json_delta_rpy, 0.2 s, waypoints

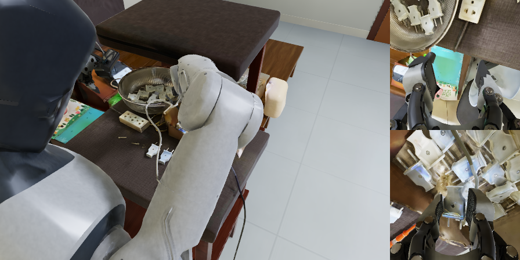R 514 -58 54, 22 4 -98, 71 -69 13, 33. L 458 285 151, 29 -22 -93, -95 -15 -26, 53. Camera -81 -367 714, 62 33 -71, 47 -88 0

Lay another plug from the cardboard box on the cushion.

{"right": {"position": {"x": 3.3, "y": 8.3, "z": 36.0}, "rotation": {"roll": 0.1, "pitch": -1.2, "yaw": 3.3}, "grip": 0.11}, "left": {"position": {"x": 0.0, "y": -0.1, "z": -0.1}, "rotation": {"roll": 0.0, "pitch": -0.1, "yaw": -0.1}}}
